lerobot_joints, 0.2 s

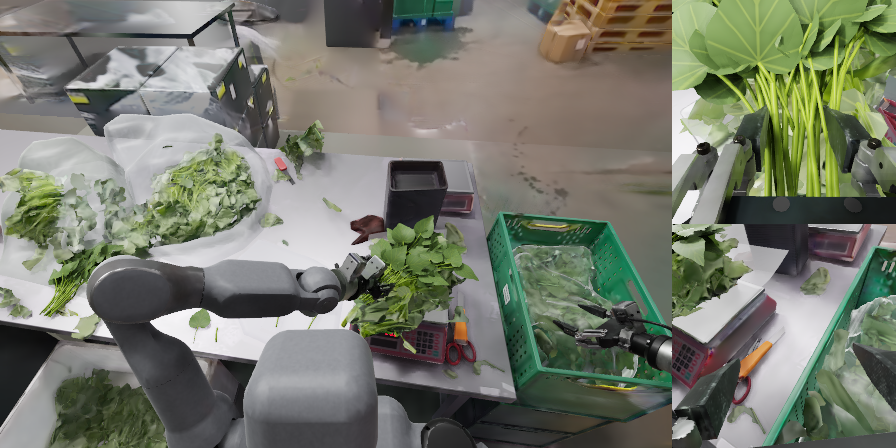R joints -152 36 140 89 55 -30 -78, 301 -580 290, 72 39 -58, 48 -88 0, 88. L joints 92 75 -84 -121 -148 4 -16, 421 -157 248, 49 -61 -62, -78 -62 0, 42. Camera -87 -42 1065, 66 4 -75, 2 -100 -3
{"right_j1.pos": -151.6, "right_j2.pos": 35.5, "right_j3.pos": 139.7, "right_j4.pos": 89.1, "right_j5.pos": 54.6, "right_j6.pos": -30.0, "right_j7.pos": -78.1, "right_grip.pos": 100, "left_j1.pos": 91.6, "left_j2.pos": 74.5, "left_j3.pos": -83.8, "left_j4.pos": -120.5, "left_j5.pos": -148.4, "left_j6.pos": 4.2, "left_j7.pos": -15.9, "left_grip.pos": 47}

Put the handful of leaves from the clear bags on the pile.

{"right_j1.pos": -151.6, "right_j2.pos": 35.5, "right_j3.pos": 139.7, "right_j4.pos": 89.1, "right_j5.pos": 54.6, "right_j6.pos": -30.0, "right_j7.pos": -78.1, "right_grip.pos": 100, "left_j1.pos": 92.5, "left_j2.pos": 75.0, "left_j3.pos": -83.5, "left_j4.pos": -120.9, "left_j5.pos": -147.8, "left_j6.pos": 2.8, "left_j7.pos": -16.2, "left_grip.pos": 0}
